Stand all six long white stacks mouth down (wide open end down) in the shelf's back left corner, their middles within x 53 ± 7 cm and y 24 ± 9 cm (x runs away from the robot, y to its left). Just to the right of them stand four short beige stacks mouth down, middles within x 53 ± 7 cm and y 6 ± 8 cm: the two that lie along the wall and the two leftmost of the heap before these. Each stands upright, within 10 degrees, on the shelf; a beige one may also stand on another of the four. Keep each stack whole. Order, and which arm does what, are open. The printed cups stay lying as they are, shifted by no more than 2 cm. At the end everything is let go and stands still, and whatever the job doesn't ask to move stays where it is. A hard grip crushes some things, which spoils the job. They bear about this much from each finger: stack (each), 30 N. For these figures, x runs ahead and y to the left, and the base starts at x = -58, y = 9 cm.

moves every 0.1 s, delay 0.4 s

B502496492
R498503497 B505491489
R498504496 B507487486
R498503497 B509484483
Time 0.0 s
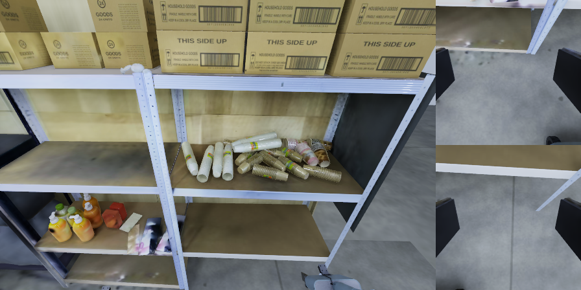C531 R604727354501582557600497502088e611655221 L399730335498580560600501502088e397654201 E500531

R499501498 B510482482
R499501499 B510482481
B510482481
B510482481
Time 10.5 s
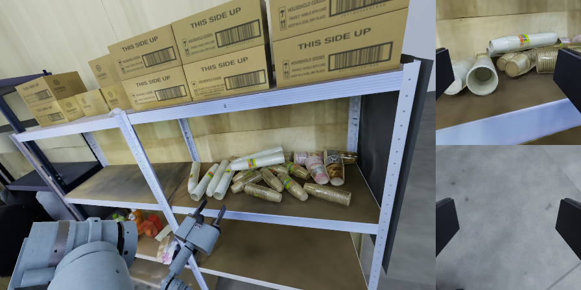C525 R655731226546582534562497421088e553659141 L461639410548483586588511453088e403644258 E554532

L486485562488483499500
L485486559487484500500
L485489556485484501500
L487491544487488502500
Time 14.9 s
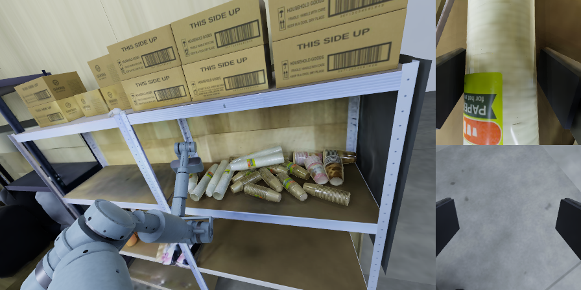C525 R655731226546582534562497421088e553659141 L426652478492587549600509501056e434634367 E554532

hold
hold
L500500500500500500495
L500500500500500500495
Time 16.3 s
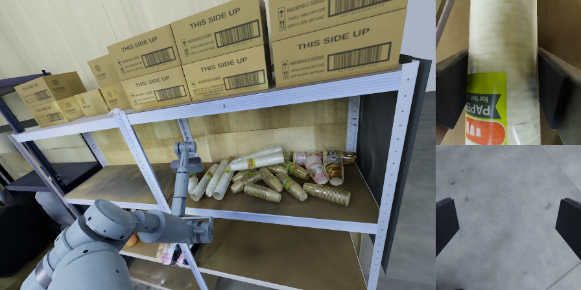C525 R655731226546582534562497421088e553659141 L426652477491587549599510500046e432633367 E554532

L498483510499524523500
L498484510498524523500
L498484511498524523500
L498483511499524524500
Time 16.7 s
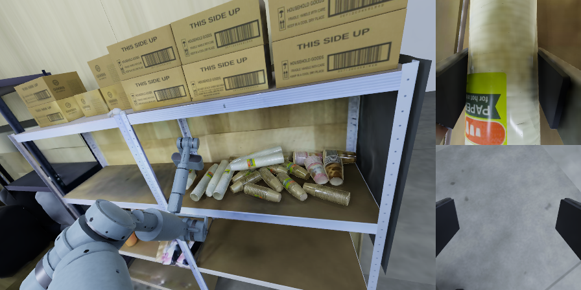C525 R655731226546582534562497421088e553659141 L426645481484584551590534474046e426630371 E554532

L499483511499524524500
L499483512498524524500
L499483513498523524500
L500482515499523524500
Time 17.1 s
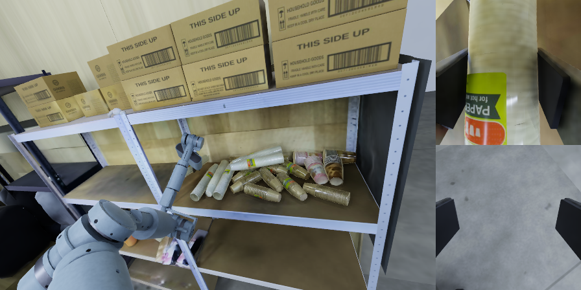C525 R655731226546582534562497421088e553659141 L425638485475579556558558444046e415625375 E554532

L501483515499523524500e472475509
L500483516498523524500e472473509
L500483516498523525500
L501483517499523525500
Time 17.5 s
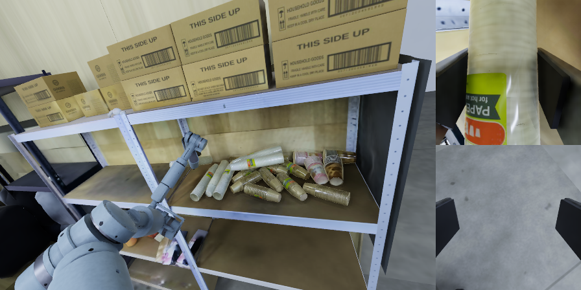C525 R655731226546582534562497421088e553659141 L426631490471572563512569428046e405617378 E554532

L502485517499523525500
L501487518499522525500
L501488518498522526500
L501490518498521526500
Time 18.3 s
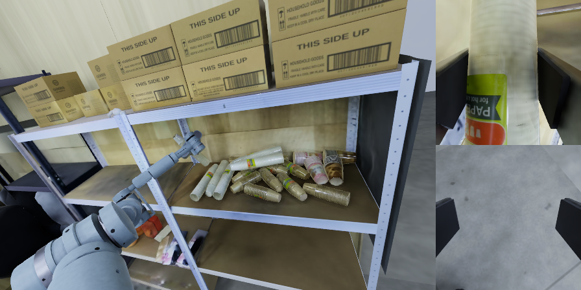C525 R655731226546582534562497421088e553659141 L428619505475555580422538450047e387596383 E554532

L497503513498511513500
L498503507499505507500
L498500502
hold
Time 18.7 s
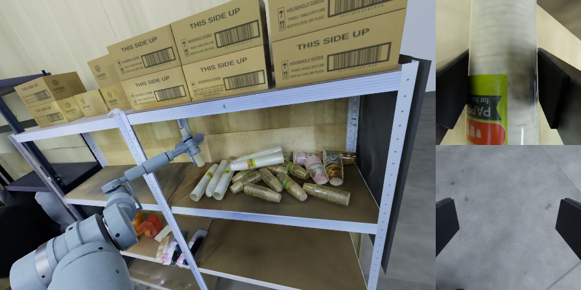C525 R655731226547582534562497421088e553659141 L428619513482551584404508474047e382586384 E554532

hold
hold
hold
L501503499499500500500
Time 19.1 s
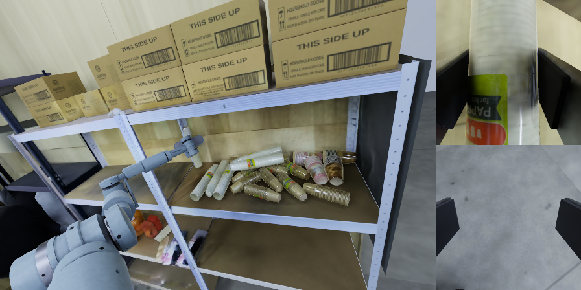C525 R655731226547582534562497421088e553659141 L427619515482551584402501479047e381583385 E554532

L501507499498500499500
L501507500
L500507500
L499504500500500500515
L499502500500500500515
L500500500500500500505
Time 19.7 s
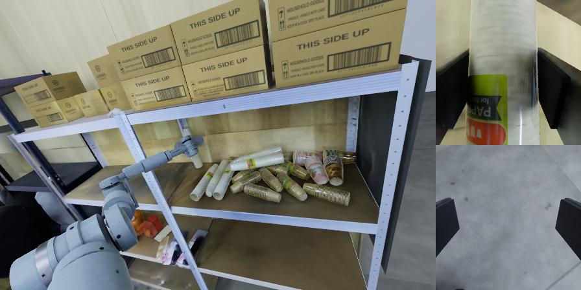C525 R655731226547582534562497421088e553659141 L427621515483552584402502479047e381584385 E554532

hold
hold
hold
hold
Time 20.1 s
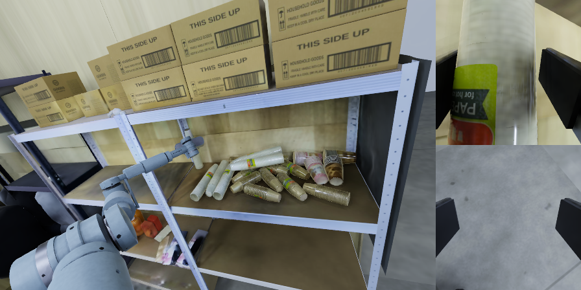C525 R655731226547582534562497421088e553659141 L427622515483552584402502479061e382584385 E554532

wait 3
L502493488
L504486476
L508493470499492493500
L511502468498483486500
L513506471498478482500
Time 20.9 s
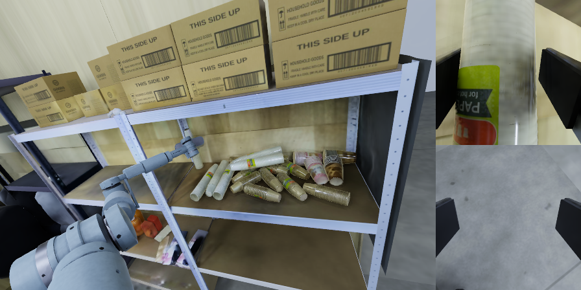C525 R655731226547582534562497421088e553659141 L427621513482552584402502478061e381585385 E554532

L512507475497475480500
L510508477497474480500
L509507479497473480500
L508508480497472481500
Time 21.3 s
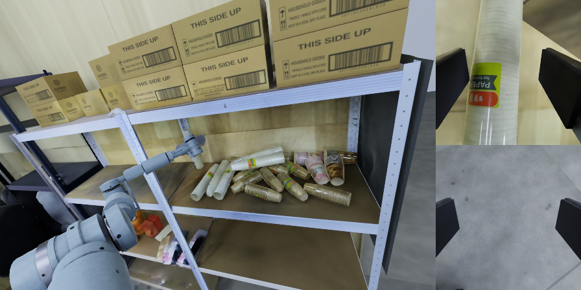C525 R655731226546582534562497421088e553659141 L430621500473557578411517457061e384588385 E554532

L509508480497472482500
L509508480496471483500
L508508480496471483500
L508507481496471484500
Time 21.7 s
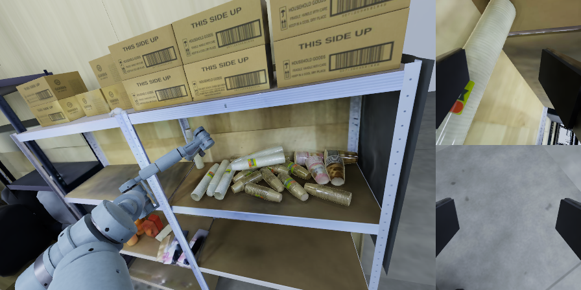C525 R655731226546582533562497421088e553659141 L433625490462570561444536425061e398594389 E554532

L508507481495471485500
L509507481495471485500
L509507481495470485500
L508507481495470485500
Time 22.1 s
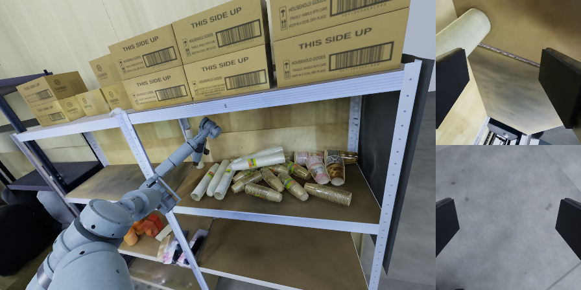C525 R655731226546582533562497421088e553659141 L436629481458582539492539408061e414598392 E554532

L508507481495470486500e516491503
L509507481494470486500
L508506482494470487500
L508506483493471488500
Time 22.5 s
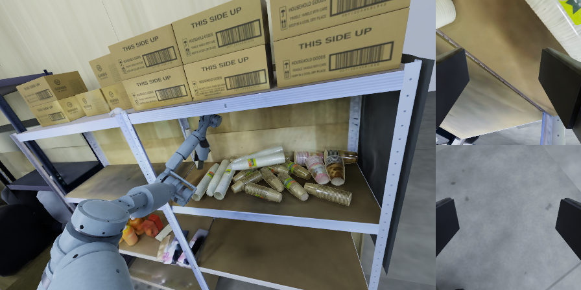C525 R655731226546582533562497421088e553659141 L439632473465592515541529414061e426596394 E554532

L508505484493473488500
L507503488495479490500
L505502492496484493500e494496502
L502501496498492497500e492496502
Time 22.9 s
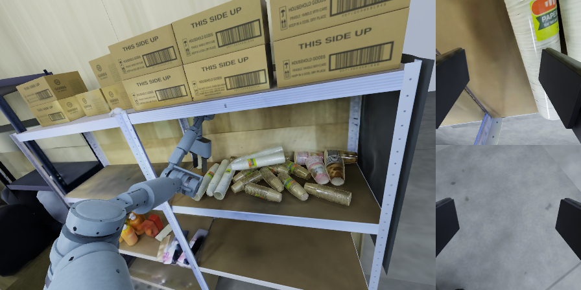C525 R655731226546582533562497421088e553659141 L442635465481598494579512440061e431593394 E554532

hold
hold
hold
hold
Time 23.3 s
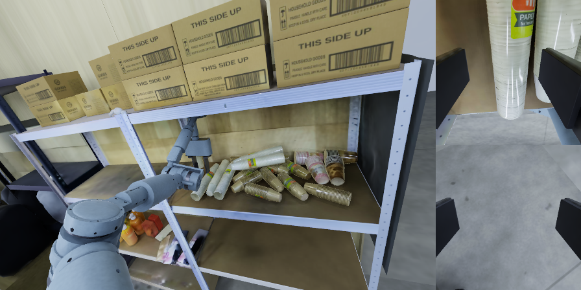C525 R655731226546582533562497421088e553659141 L445635461495599485592499461061e432592395 E554532

L501506499
L501513498
L501520496500501500500
L501525495
L499527495e488516495
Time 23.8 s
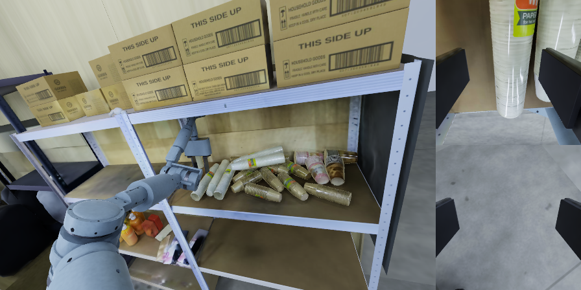C525 R655731226546582533562497421088e553659141 L445636461494599485592499460061e431593394 E554532

L498526495e487514495
L496521496
L498517497
L499508499499501500495
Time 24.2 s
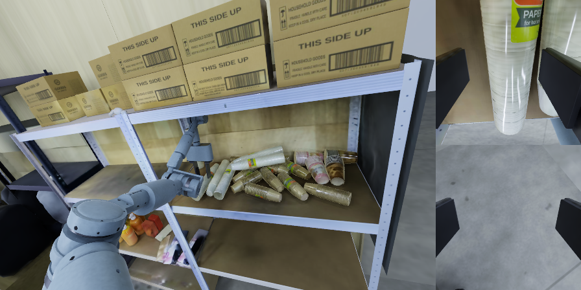C525 R655731226546582533562497421088e553659141 L446646460495599485591499459061e429598392 E554532

L500502499499501500495
L500500500500500500493
L500500500500500500493
hold
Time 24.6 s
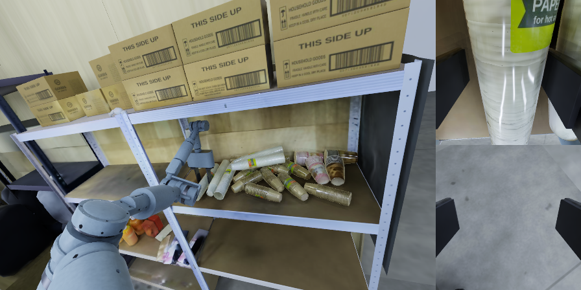C525 R655731226546582533562497421088e553659141 L444653459494599485591500459059e427602391 E554532

hold
hold
hold
L500500500500500500495
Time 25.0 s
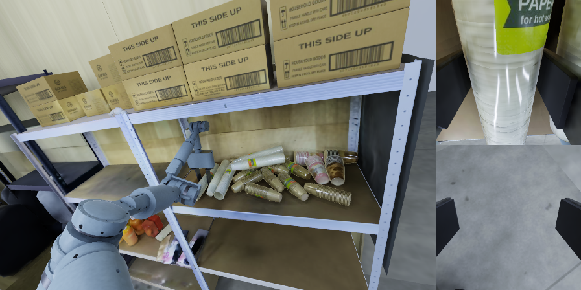C525 R655731226546582533562497421088e553659141 L444653459494599484591499459052e427602391 E554532

L500500500500500500495
L500501500500500500493
L500500500500500500493
L500500500500500500493
L500500500500500500493
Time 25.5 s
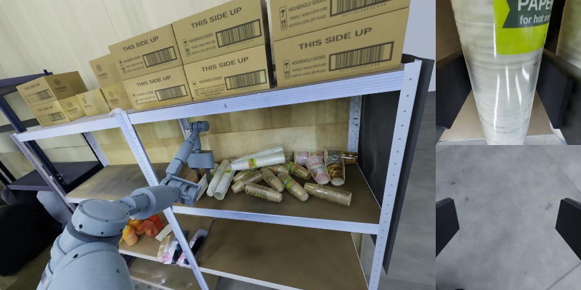C525 R655731226546582533562497421088e553659141 L444653459494599484591499459048e427602391 E554532

L500500500500500500495
L500488506504498500507
L500476511508496501500
L502470523518493501500
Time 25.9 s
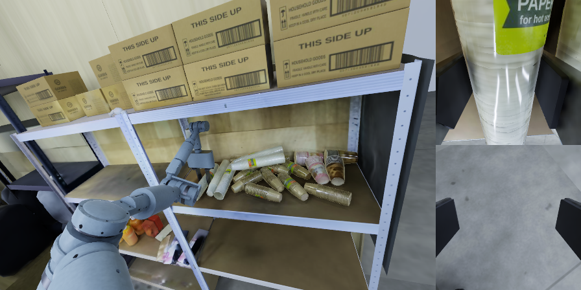C525 R655731226546582533562497421088e553659141 L444653459494599485591499459045e427602391 E554532

L503468533527490501500
L503471535530489500500
L504474535531489500500
L503477533532489500500
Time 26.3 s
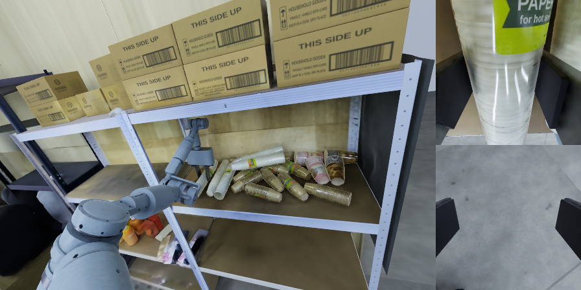C525 R655731226546582533562497421088e553659141 L445644464494600498593505465046e426604390 E554532

L503479532532490499500
L503482531531491498500
L503483530531492498500
L502487530532493497500
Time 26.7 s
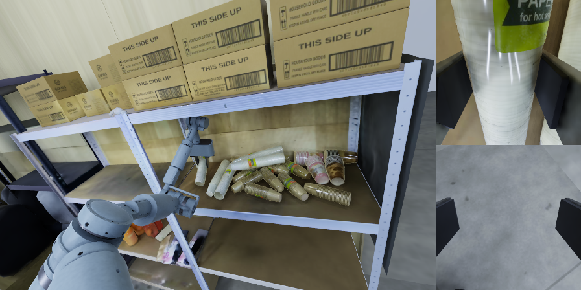C525 R655731226546582533562497421088e553659141 L446632480489590542598518488046e422614384 E554532

L502491530532494496500
L499498529530495496500
L497502528528496495500
L495508522521498496500
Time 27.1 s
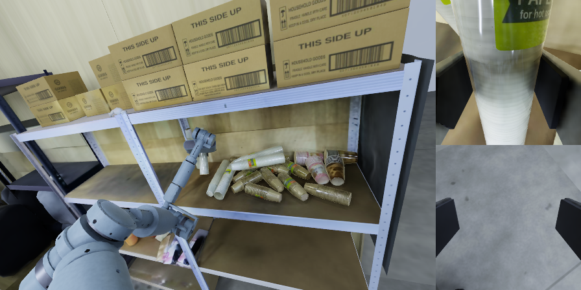C525 R655731226546582533562497421088e553659141 L446623495483560578598515510046e419626374 E554532

L493511517515499497500
L495506509508499498500
L498504501
hold
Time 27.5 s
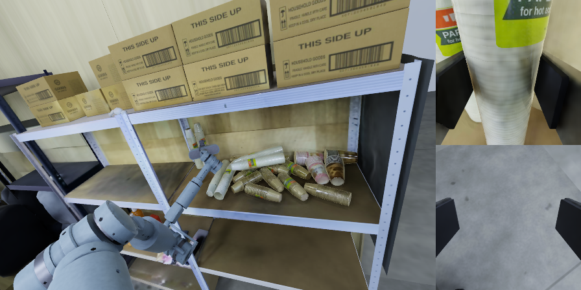C525 R655731226546582533562497421088e553659141 L446623507481525595598502519046e417636365 E554532

hold
hold
L500503500498500500500
L500507499497500500500
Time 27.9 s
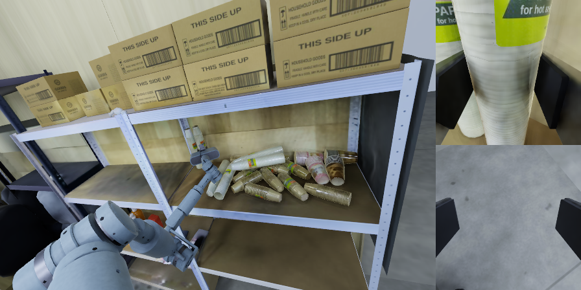C525 R655731226546582533562497421088e553659141 L444625509480519596598499521046e417638362 E554532

L500507499
L500508500
L500505500500500500516
L500502500500500500516
L500500500500500500506
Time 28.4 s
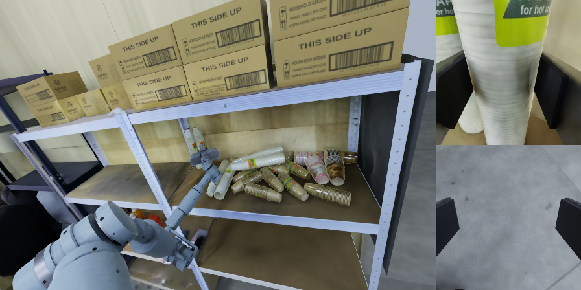C525 R655731226546582533562497421088e553659141 L444627509480521596598499521046e417638362 E554532

hold
hold
hold
hold
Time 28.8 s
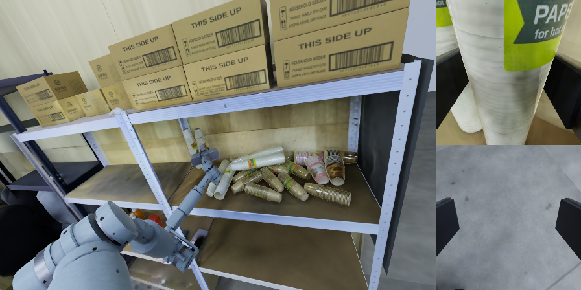C525 R655731226546582533562497421088e553659141 L444627509480521596598499520062e417639361 E554532

hold
hold
hold
L502498486
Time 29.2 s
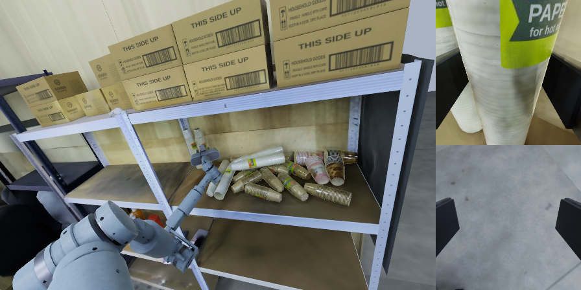C525 R655731226546582533562497421088e553659141 L444627509480521596598499520062e417639361 E554532

L505495472
L507501465488503499500
L508508463477506498500
L510506468473510496500
L509507474470512496500
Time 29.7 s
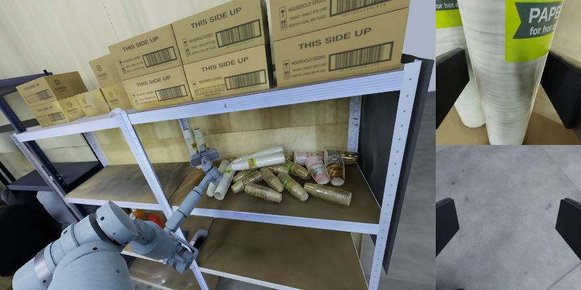C525 R655731226546582533562497421088e553659141 L445626503480521596598499521062e416639360 E554532

L508505476470513496500
L508503477471513495500
L506503477471514495500
L505503477471515494500
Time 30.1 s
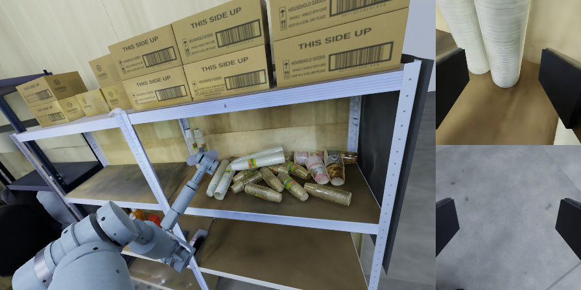C525 R655731226546582533562497421088e553659141 L448632489493559581600501508062e415635364 E554532

L505502476472516494500
L505502475472516493500
L503501475473515493500
L503500475475515493500
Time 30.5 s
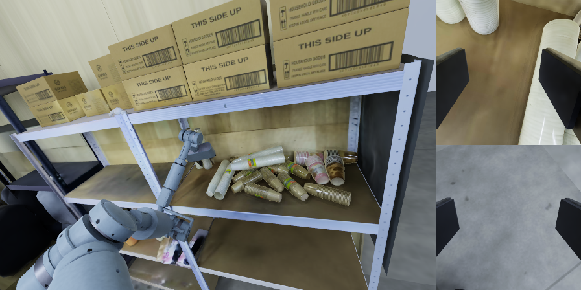C525 R655731226546582533562497421088e553659141 L452636477513588546599492487062e415622377 E554532

L502499480481512494500
L502498485485508496500
L501498492492504498500
L501498498
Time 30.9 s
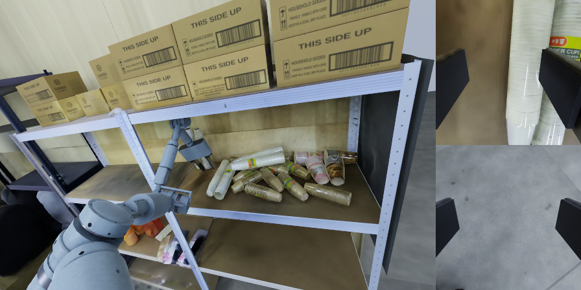C525 R655731226546582533562497421088e553659141 L454637466529596503592473470062e417607388 E554532

hold
hold
hold
L503505500500500498500
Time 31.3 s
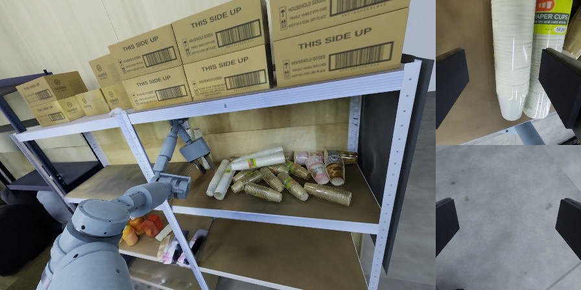C525 R655731226546582533562497421088e553659141 L455637462533594488588465468062e418599392 E554532

L505511499500500497500
L508518497499500496500
L511521496498500495500
L511523496499500497500
L510523496
L507519496e498510495
